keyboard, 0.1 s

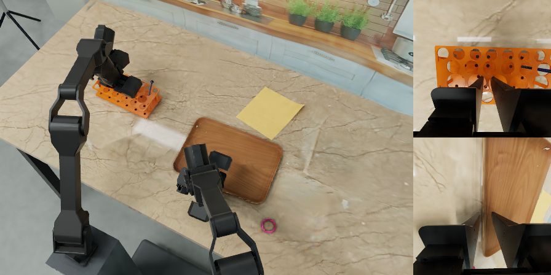R 24 1010 447, 17 90 40, 36 -44 83, 22. L -284 986 785, 11 97 23, 88 1 -47, 10. Camera 1036, 0 86 52, 100 0 0

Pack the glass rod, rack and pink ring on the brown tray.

R> r1 w1 x2 L> x10
